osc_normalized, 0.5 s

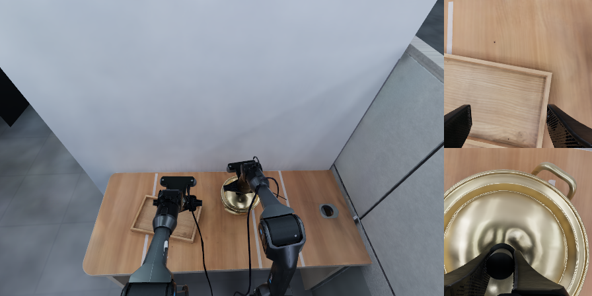R 379 -86 106, 24 4 -97, 17 -99 0, 22. L 293 151 159, 42 0 -91, 0 -100 -1, 72. Camera -123 29 952, 66 -3 -75, -2 -100 3

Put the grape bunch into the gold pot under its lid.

[0.000, -0.002, -0.029, 0.000, 0.000, 0.000, 1.00, 0.000, 0.000, 0.000, 0.000, 0.000, 0.000, -0.58]
